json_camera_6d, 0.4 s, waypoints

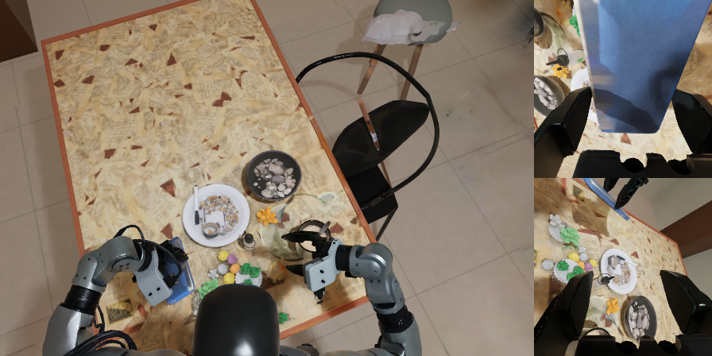R 45 149 845, -88 -1 48, -14 -95 -27, 62. L -211 195 922, 35 33 88, -84 53 13, 69. Camera 1080, 0 -44 -90
{"right": {"position": [0.045, 0.149, 0.845], "rotation": [-0.461, 0.304, -0.834, -0.138, -0.953, -0.271], "gripper": 0.062}, "left": {"position": [-0.211, 0.195, 0.922], "rotation": [0.423, 0.777, -0.466, -0.836, 0.533, 0.130], "gripper": 0.069}}

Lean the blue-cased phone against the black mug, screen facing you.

{"right": {"position": [-0.014, 0.170, 0.843], "rotation": [-0.270, 0.660, -0.701, -0.605, -0.683, -0.409], "gripper": 0.053}, "left": {"position": [-0.119, 0.174, 0.914], "rotation": [0.163, 0.774, -0.612, -0.732, 0.511, 0.451], "gripper": 0.056}}
